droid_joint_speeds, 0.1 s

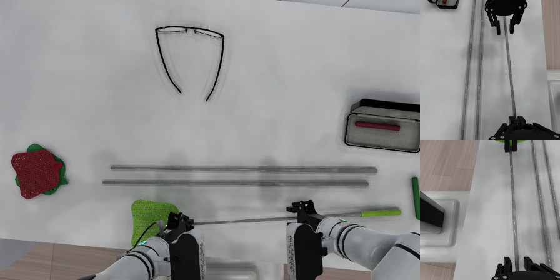R joints 34 80 -140 -90 -106 -59 130, 248 -163 39, -6 29 -95, 100 4 -5, 28. L joints -31 -102 130 106 135 77 -157, 237 58 76, 6 -31 -95, -100 -3 -5, 8. Camera 454 -5 860, -5 2 -100, 1 -100 -2

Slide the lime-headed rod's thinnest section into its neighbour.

[-0.02, -0.02, 0.00, 0.00, 0.00, 0.00, -0.01, 0.56, 0.00, 0.00, 0.00, 0.00, 0.00, -0.01, -0.01, 1.00]
